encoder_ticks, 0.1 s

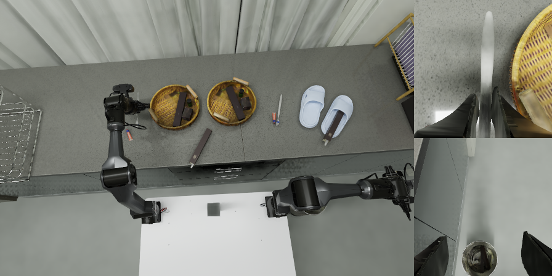R joints -90 82 -73 6 45 -5, 22 -678 174, 7 -67 -74, -99 -10 0, 60. L joints 4 102 -96 -4 63 0, 440 315 125, 43 -1 -90, 1 -100 2, 9. Camera -43 -8 1017, 33 2 -94, -5 -100 -3
1019,2986,1221,2115,2559,1996,60,2096,3214,953,2005,2769,2052,9

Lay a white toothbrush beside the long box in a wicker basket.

1019,2986,1221,2115,2559,1996,60,2043,3224,929,2025,2776,2022,0
